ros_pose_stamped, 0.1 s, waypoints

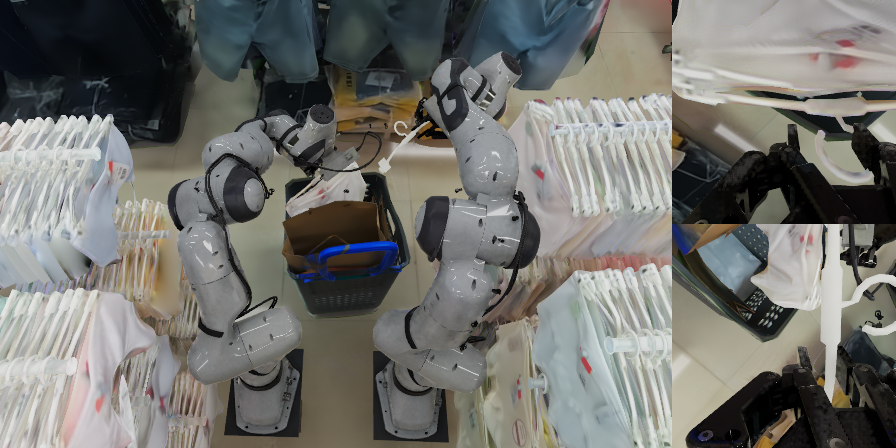R 637 -216 911, 13 49 -86, 57 67 47, 24. L 663 87 670, 15 8 -98, -69 72 -4, 47. Camera -260 -13 1983, 48 2 -88, 3 -100 -1
right_pose: {position: {x: 0.6369, y: -0.2163, z: 0.9112}, orientation: {x: -0.308, y: -0.914, z: -0.263, w: 0.020}}
right_gripper: {position: 0.0244}
left_pose: {position: {x: 0.6627, y: 0.0870, z: 0.6699}, orientation: {x: -0.373, y: 0.924, z: 0.011, w: 0.087}}
left_gripper: {position: 0.0466}

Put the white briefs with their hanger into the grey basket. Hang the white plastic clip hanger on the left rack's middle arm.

right_pose: {position: {x: 0.6303, y: -0.2133, z: 0.9198}, orientation: {x: -0.304, y: -0.912, z: -0.276, w: 0.009}}
right_gripper: {position: 0.0002}
left_pose: {position: {x: 0.6683, y: 0.0829, z: 0.6382}, orientation: {x: -0.370, y: 0.925, z: 0.010, w: 0.080}}
left_gripper: {position: 0.0173}
